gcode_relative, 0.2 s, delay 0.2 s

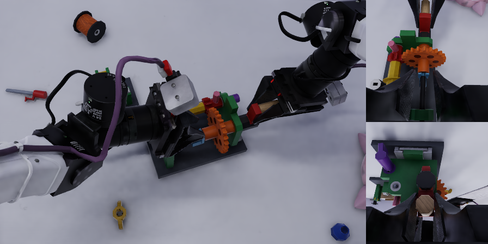R 340 -165 112, -6 34 -94, -95 -31 -5, 22. L 298 -44 136, 30 -92 -26, -95 -31 2, 26. Camera 3 12 706, 47 -5 -88, -1 -100 5

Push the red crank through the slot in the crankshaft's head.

T1 G91 G1 X0.0 Y0.0 Z0.0 A0.0 B0.0 C0.0 S33.7
T2 G91 G1 X0.0 Y0.0 Z0.0 A0.0 B0.0 C0.0 S25.8
